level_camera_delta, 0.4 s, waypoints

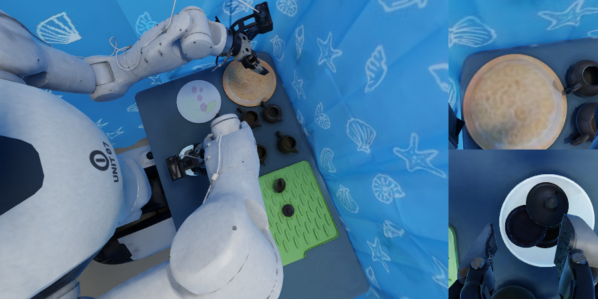R -99 719 79, -49 85 -19, -35 1 94, 57. L 126 609 420, 80 57 16, 21 -2 -98, 120. Camera 821, 1 98 18, 100 -1 0

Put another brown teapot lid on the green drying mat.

R479532519487539479501
